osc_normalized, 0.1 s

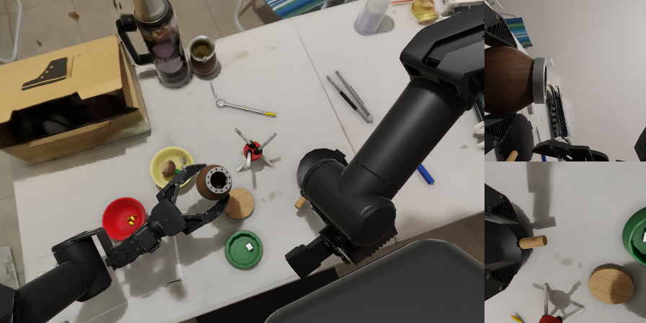R 260 -140 106, 41 -3 -91, 85 36 38, 49. L 363 53 160, 34 -94 4, -89 -33 -30, 80. Camera 166 63 862, 30 -10 -95, -32 -95 0

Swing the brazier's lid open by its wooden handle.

[-0.016, 0.020, 0.001, -0.018, -0.002, 0.018, 0.07, 0.000, 0.000, 0.000, 0.000, 0.000, 0.000, 0.29]
